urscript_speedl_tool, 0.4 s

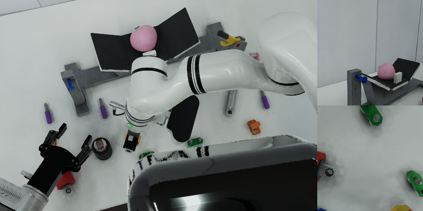R -59 884 272, -13 99 3, -28 -1 -96, 36. L -174 788 244, 41 24 88, 91 0 -42, 53. Camera 922, 0 93 37, 100 0 0

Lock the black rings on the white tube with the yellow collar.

speedl(in_tool([0.084, -0.057, -0.093, 0.00, 0.00, 0.00]), a=5) # right
rq_move(255) # right
speedl(in_tool([-0.029, 0.120, -0.041, 0.17, -0.32, -0.04]), a=5) # left
rq_move(1) # left
